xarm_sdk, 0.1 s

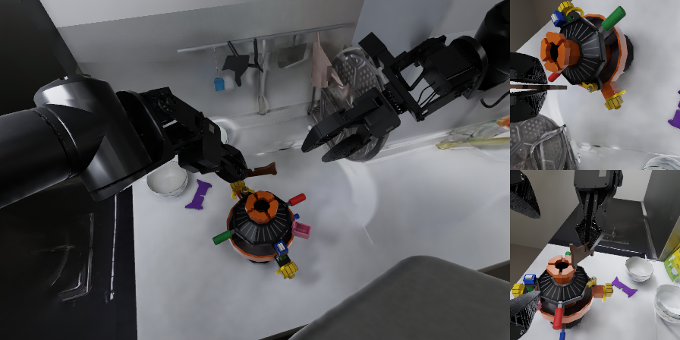R 428 -106 331, 0 77 -64, 18 -63 -76, 92. L 470 17 270, 3 -54 -84, 96 -22 18, 6. Camera 143 81 766, 54 -15 -83, -26 -97 0
right.set_servo_cartesian([427.9, -105.8, 331.3, -130.1, -7.8, 6.6])
right.set_gripper_position(850)
left.set_servo_cartesian([469.9, 17.0, 270.1, 168.1, 30.5, 70.9])
left.set_gripper_position(54)

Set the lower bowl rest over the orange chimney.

right.set_servo_cartesian([427.9, -105.7, 331.3, -130.2, -7.8, 6.6])
left.set_servo_cartesian([456.7, 16.1, 276.4, 170.6, 28.6, 75.2])
left.set_gripper_position(0)
